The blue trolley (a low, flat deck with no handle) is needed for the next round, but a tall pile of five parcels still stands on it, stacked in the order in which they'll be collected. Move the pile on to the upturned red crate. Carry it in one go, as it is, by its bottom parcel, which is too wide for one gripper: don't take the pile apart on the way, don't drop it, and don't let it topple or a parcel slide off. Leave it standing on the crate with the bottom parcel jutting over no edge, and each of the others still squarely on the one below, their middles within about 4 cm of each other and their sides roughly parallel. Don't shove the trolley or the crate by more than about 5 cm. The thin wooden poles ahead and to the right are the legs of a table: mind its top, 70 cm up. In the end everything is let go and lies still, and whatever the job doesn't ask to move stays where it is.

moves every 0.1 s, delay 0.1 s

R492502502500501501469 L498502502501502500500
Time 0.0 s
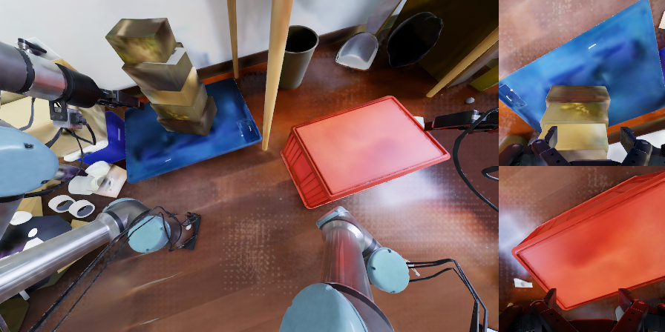C568 R624592307505589544401500513088 L402589336506587549401498515088

R484504503500502503469 L496504503501505500500
R463508508501505507469 L491508508503511500500
R445512511501508510490 L486512512504516499500
R425516515501511513485 L481514516505521499500
R411519518501513516500 L476514519507525499500
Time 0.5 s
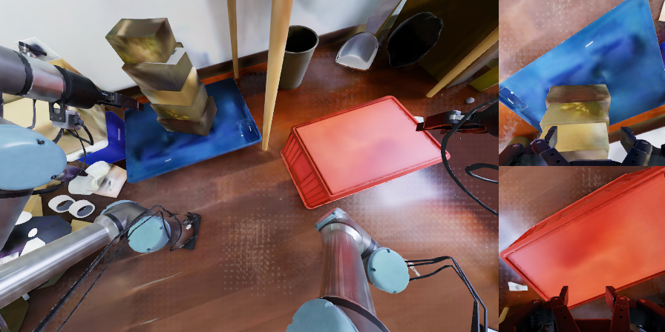C568 R614594309502589545402493518057 L399591338511586550403498524088

R402521519501514518500 L473512520508528499500
R396522520501515519500 L471510521508529499500
R394523520502515520500 L471507522509530499500
R392523520502515520500 L470505523509531499500
R391523520502515520500 L471503524509531499500
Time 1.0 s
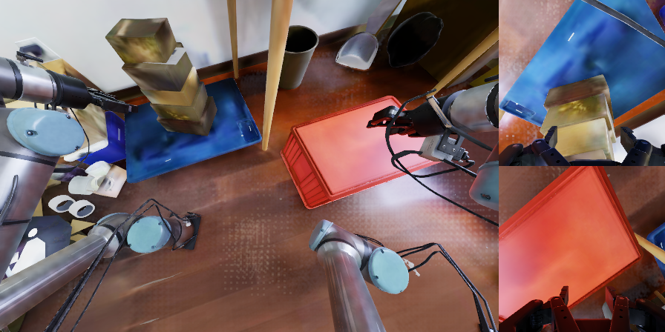C568 R584600316492588547409475532057 L392595344527582550414497552088

R391522520501516520500 L471502524509531499500
R391523521501516521500 L472503525509531499500
R391523521501516521500 L472505526509531499500
R391524522502516521500 L474508527509530499500
R391524522502516522500 L475511529509530499500
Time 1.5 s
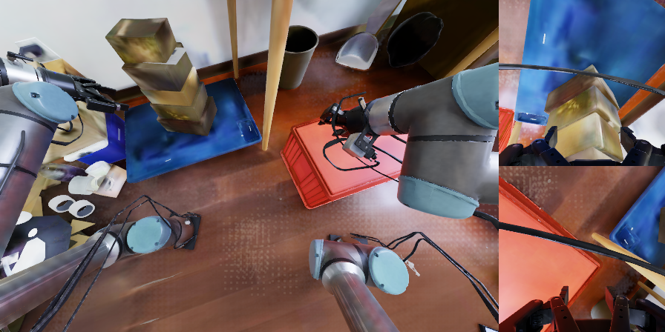C568 R552607323481584550423456545057 L383596351544578545436492576088

R391525523502517522500 L477516531509530499500
R392526524502517522500 L478521532509531499500
R392527525501517522500 L481528535508531498500
R393529526501517523500 L483535536508531498500
R394529528502517523500 L486544539508530498500
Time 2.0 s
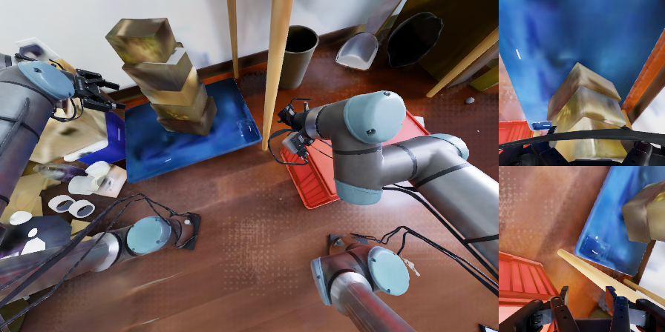C568 R520615330472578556444440556057 L377603361558574535463485592088

R395530529502518523500 L489552541508530499500
R396532531502518523500 L492559542508529499500
R397533532502518524500 L495564542508527499500
R399536534502518524500 L497567540507525499500
R401538536502518524500 L500569539506523499500
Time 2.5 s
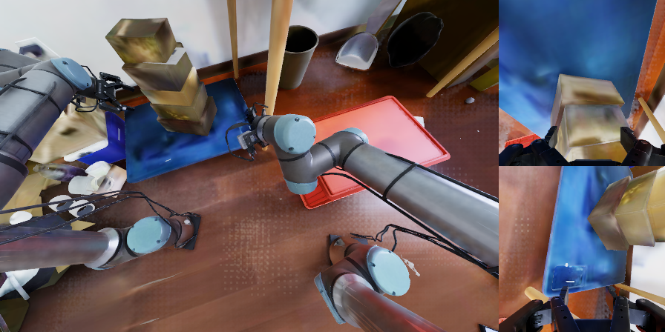C568 R488624340466570563471428563057 L374619373567571522492478597088

R407538536502518523500 L502567536505521499500
R412539536502517523500 L504565534505519499500
R424536533502515520500 L504559530504516499500
R433534531502514518500 L505553526504513499500
R449527525501511514500 L504541520503510500500
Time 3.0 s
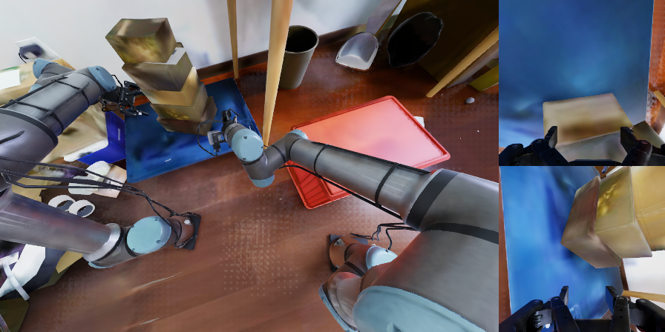C568 R462636351463560571499424564057 L375639383571569511511473596088

R462521519501508511500 L503531516502507500500
R475513512501505507500 L502520511501504500500
R485508507501503504500 L501512507
R492504504 L501507504
R496502502 L501503502
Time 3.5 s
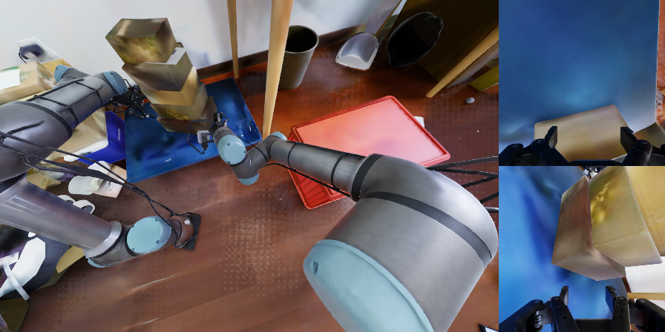C568 R453641355463556574511423563057 L376646386572569509516471594088

R498500501 L501502502
hold
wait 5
R498502504 L502500499501501498500
R496504508 L505502499502502496500
R492507515 L510504499504503493500
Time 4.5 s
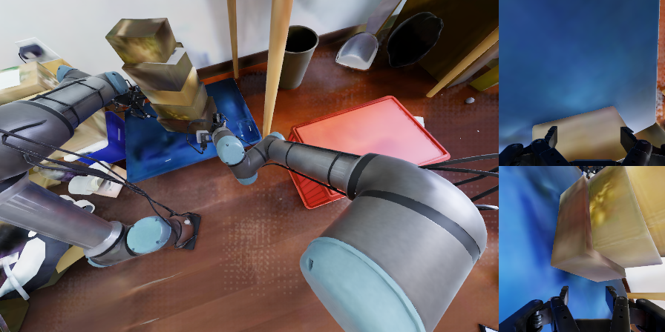C568 R452641356463556574511423563057 L376646387572568509517470594088

R489510521 L514506499505504490500
R488513525 L517508499506505488500
R486514527499501500500 L519508499507506486500
R486515529 L519509499507506485500
R485515529 L520509499507506485500
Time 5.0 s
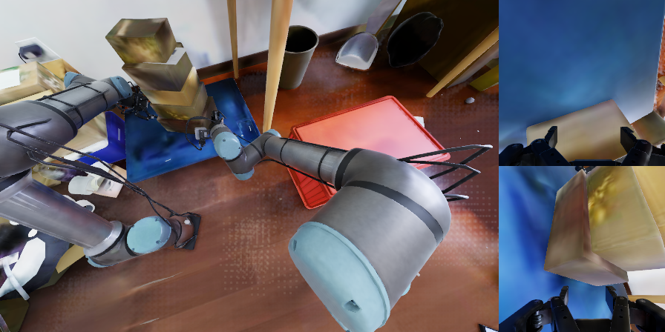C568 R449644363463556574511423563057 L381648387580559508518463591088

R487514527 L518509499506505487500
R488512524 L516508499505504488500
R489509518 L514506498504503491500
R490506512 L512504497502502494500
R491504508 L511502497501501497500
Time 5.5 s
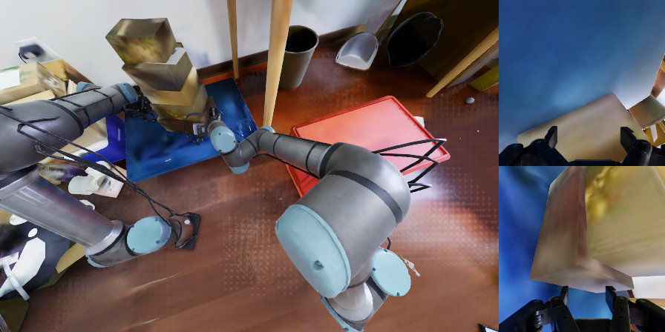C568 R445647370463556574512424563057 L386650387587549508517455588088

R491502505 L510502497
R492502503 L509501498
R493501502 L507500498
R495501501 L505499498
R497501500 L503499499
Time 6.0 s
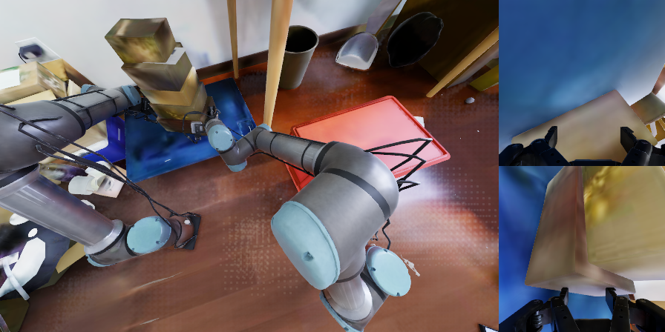C568 R443648371464556575512424563057 L388651387588548508517455588088

R497501499 L503499499
R498501499 L503499499
R498501498 L502499499
R498501498 L502499499
R498501498 L502499499
R498501498 L502499499
R498501498 L502499499
R498501498 L502499499
R498501498 L502499499
R498501498 L502499499
R498501498 L502499499
R497501499 L503499499
R497501499 L503499499
R497499499 L503497499
R497497499 L503496499
R497492498 L503492498
R497488498 L503488498
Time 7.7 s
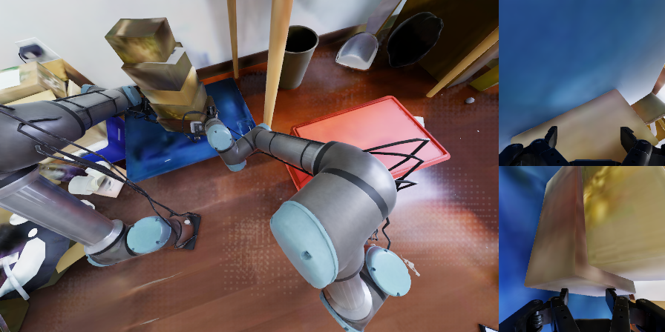C568 R442648372464556575512424563057 L389651386587548508517455588088

R497483498 L503484499
R497479498 L503482499
R497480498 L503482500
R497482498 L503483500
R497486498 L503487500
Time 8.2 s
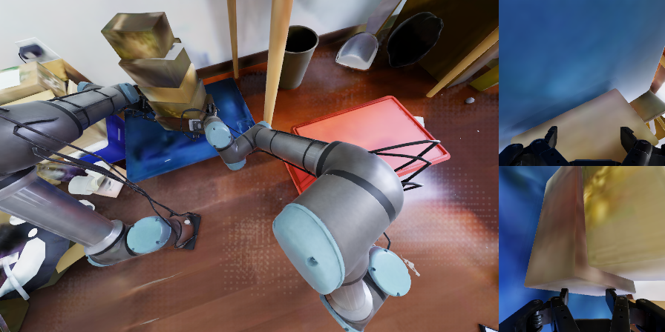C568 R443644372464557574512424564057 L389647386587548508517455588088

R497489498 L503491500
R497492498 L503494500
R497494498 L503495500
R497495498 L502496500
R496496498 L502496500
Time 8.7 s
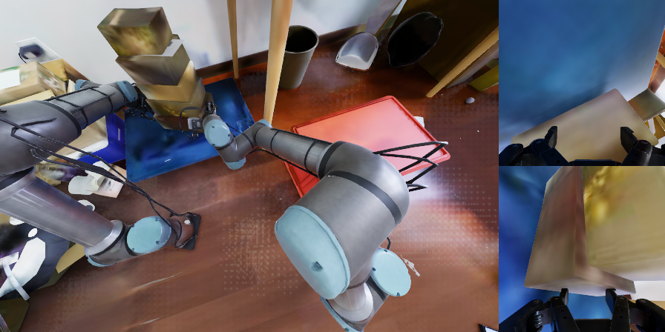C568 R442642372464556574512424564057 L389645386588548508517455588088

R496496498 L502497499
R497496498 L502497499
R497496498 L502497499
R497497498 L502497499
R497497498 L502498499
R497497498 L502498500
R497497498 L502498500
R497497498 L502498500
R497497498 L502498500
R499496495 L504497497
R501496493 L506497494
R507494485 L512495485
R512493477 L518494477
R520492467 L525492467
R526490460501498501500 L531491459500499499500
R533488451 L538489450
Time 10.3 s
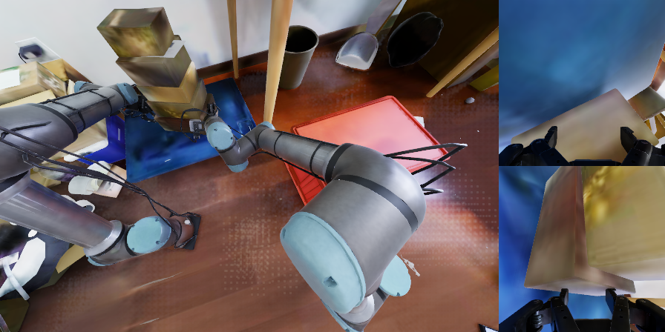C568 R447641366464556574512424564057 L393644380587548508517455588088

R538487446501497501500 L543487443500498499500
R543485441500496501500 L548486437500497499500
R548484437500496500500 L552485433500497499500
R551483436500496500500 L555484431500497499500
R554483435500496500500 L557483430500497499500
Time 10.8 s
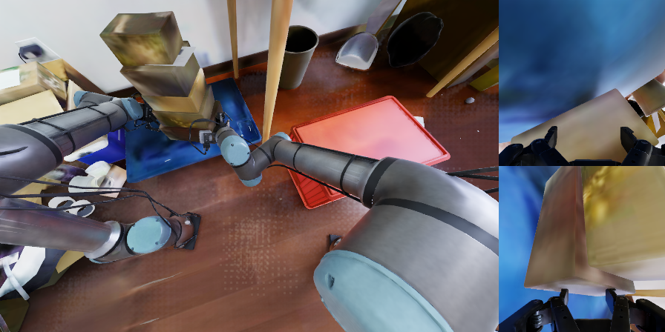C568 R460637350462556574510424564057 L406640363587548510514455588088

R556483437500495501500 L559482430500496499500
R557482438500495501500 L560481431500496499500
R559482440500495501500 L562480432500496499500
R560481441500494501500 L563480433500496499500
R561480444500494501500 L564479435500496499500
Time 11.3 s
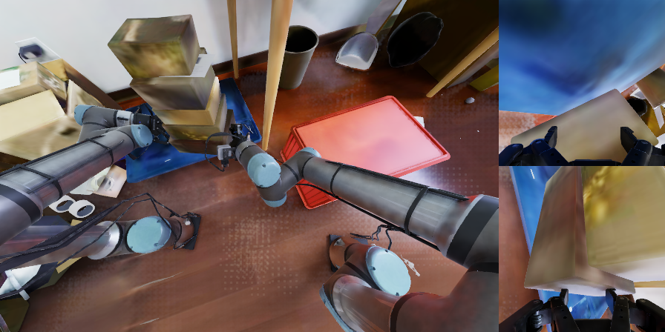C568 R478632331459556572508424564057 L423635343587548514511455589088

R563480446500494501500 L566479437500495499500
R565480450500493500500 L568478440500495499500
R566479453500493500500 L570477442500494499500
R569479458500493500500 L572476445500494499500
R570478462500492500500 L573475448501493499500
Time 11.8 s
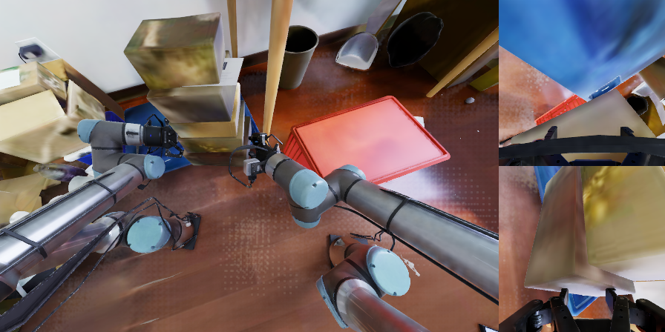C568 R498625317455556569504424565057 L443629326585549519506455589088

R571478468500492501500 L575475454501493498500
R572479473501492501500 L575474458501493498500
R570480479501491501500 L574474465500493497500
R568481484501491501500 L572475470500493497500
R565482490500492501500 L569477476500493497500
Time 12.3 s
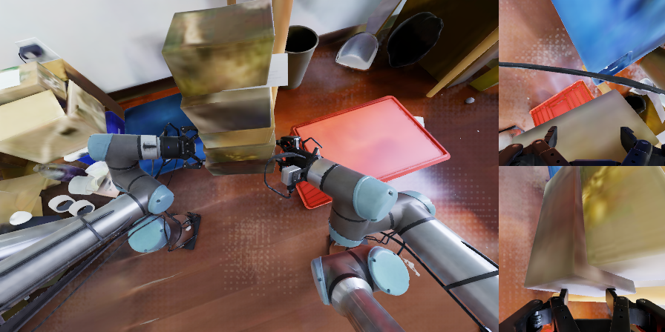C568 R521619309450556566499424565057 L465622314583549525500455589088

R561483494500492501500 L566479481500493498500
R558484498500493501500 L562481486500493498500
R555485502501493502500 L560482490500494499500
R554484506501493502500 L559483494500494499500
R554485508501493502500 L559484496500494499500
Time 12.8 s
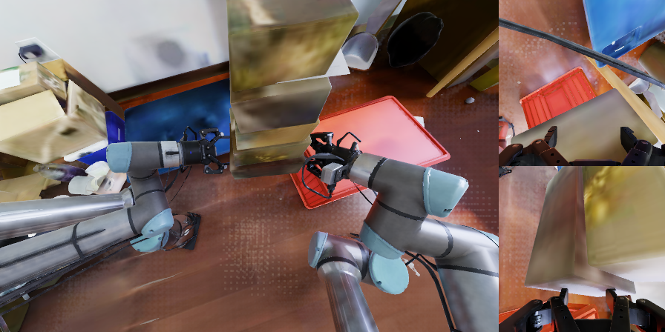C568 R540615309445557561493424565057 L484617309582548531493455589088

R555486511501493502500 L561486499500494499500
R557486514501493502500 L563486501500493499500
R562488517502493502500 L568487504501493499500
R566489520501493501500 L572488506501493499500
R572491523501492501500 L578490508500493499500
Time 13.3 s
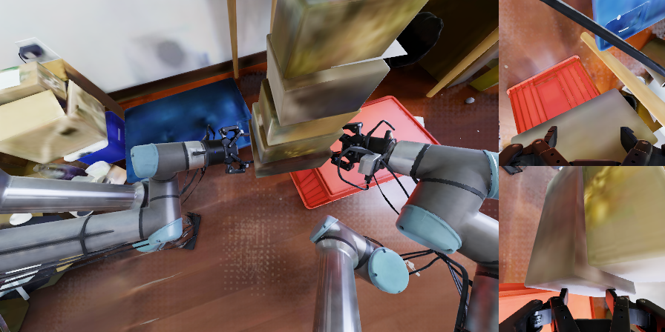C568 R558611313441557557489424564057 L503614310579548537486455588088

R576493525501492501500 L583492510500492499500
R579497526501492501500 L586495511500492499500
R582500526501492501500 L588498512500493499500
R582503524500493501500 L588502511500493499500
R581506523500493501500 L588504510500494499500
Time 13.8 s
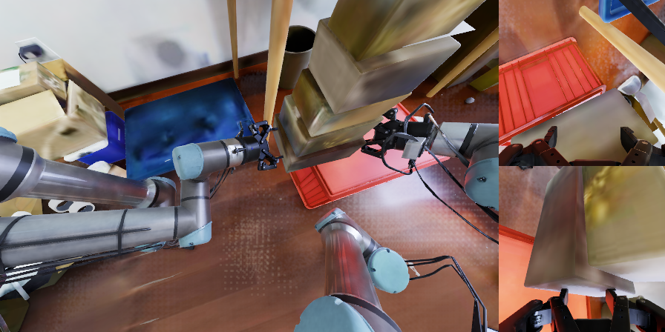C568 R582610322436556553484424562057 L527613314576548544479454587088

R577508519500494501500 L584506509500494499500
R574510517500494501500 L580508507500495499500
R567512513500495501500 L573510505500496499500
R561514510500496501500 L567511503500496499500
R552515507500496501500 L557513502500497499500
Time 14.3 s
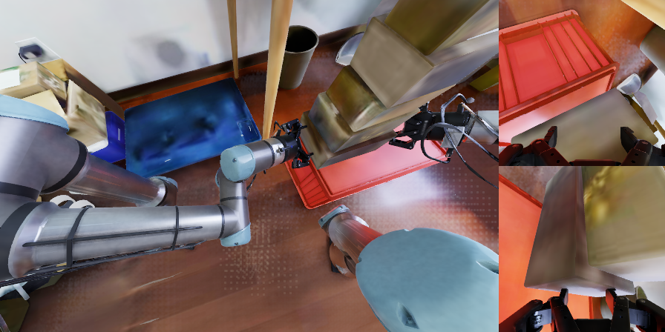C568 R605613327433556549481423561057 L551616316574548548474454585088

R544516505500497501500 L549514501
R533517503 L538514500
R524516501 L529514500
R514515500 L519512499
R507514499 L512511499
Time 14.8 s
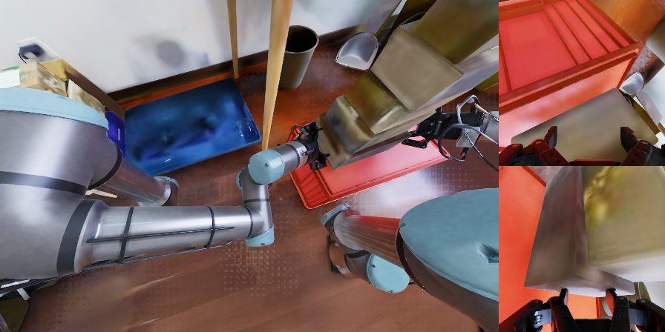C568 R617617329432556548480423561057 L563621317573548549472454585088

R502512499 L507509499
R500511499 L504507499
R498509499 L502506499
R497507499 L501504499
R497506498 L501503499
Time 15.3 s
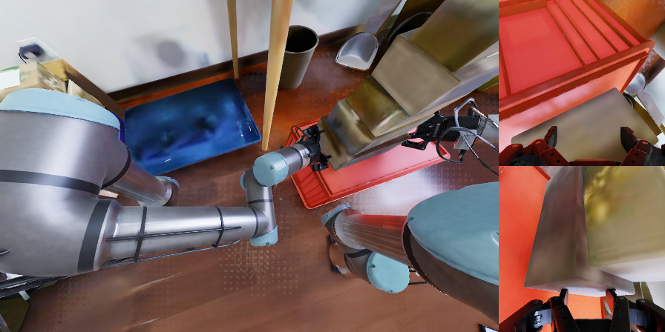C568 R618620329432556548480423560057 L564623317573547550472454585088

R497505498 L501503499
R497504498 L501502499
R497503498
R497502499
R497502499
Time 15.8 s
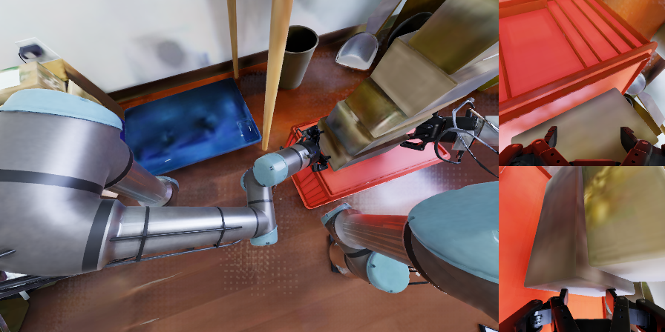C568 R619621329432556548480423560057 L565624317573547549472455585088

R496501499
R496501499
R496501498
R496501498
R496501498
R496501498
R496501498
R496501498
R496501498
R499501499 L498501498
R501501500 L496503498
R505500501 L492502497
R509500503 L489501496
R514495502 L484497493
R518490501 L481492492
R522485500500500500512 L477488489
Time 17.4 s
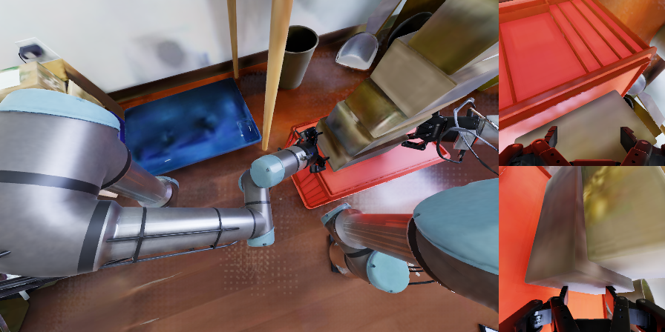C568 R621621330431555547480423561057 L562624315573547549472455585088

R526480498500500500512 L473485487
R527478498500500500531 L472483486
R527478497500500500531 L472483485
R523482498500500500520 L477486488
R518486498500500500519 L481489490
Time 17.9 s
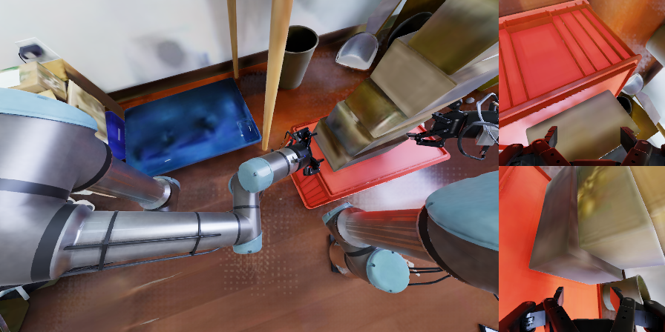C568 R628615329431555547480423561084 L554619311573547549472455585088

R512491499 L487493494
R507494499 L492496496
R504497499 L495498498
R502498499 L497499499
hold
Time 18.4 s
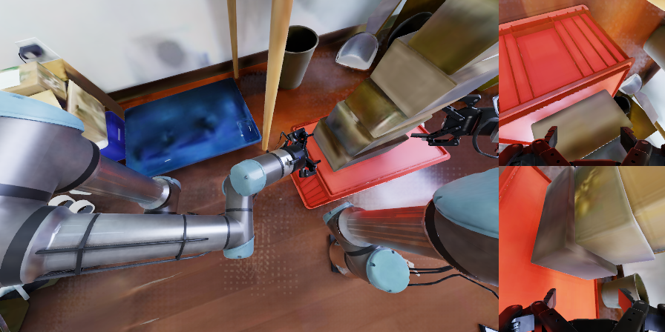C568 R631613329431555547480423561088 L552617310573547549472455585088

hold
hold
hold
hold
hold
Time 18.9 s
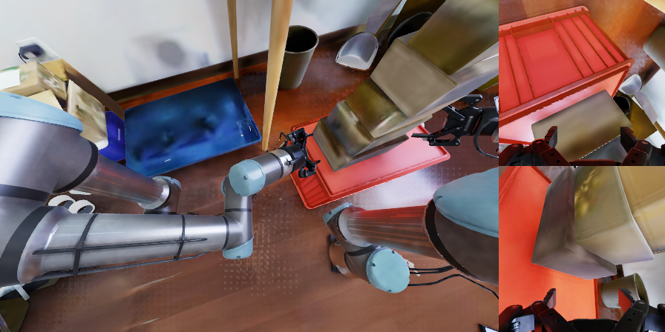C568 R631612329431555547480423561088 L551617310573547549472455585088

hold
hold
hold
hold
hold
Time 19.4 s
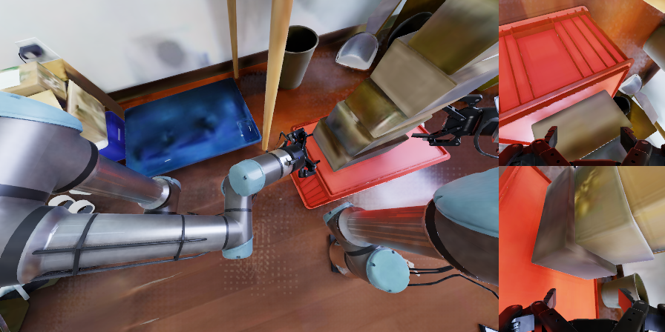C568 R631612329431555547480423561088 L551617310573547549472455585088

hold
hold
hold
hold
hold
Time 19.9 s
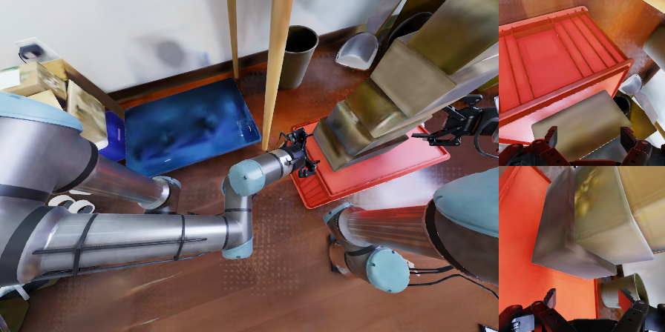C568 R631612329431555547480423561088 L551617310573547549472455585088

done
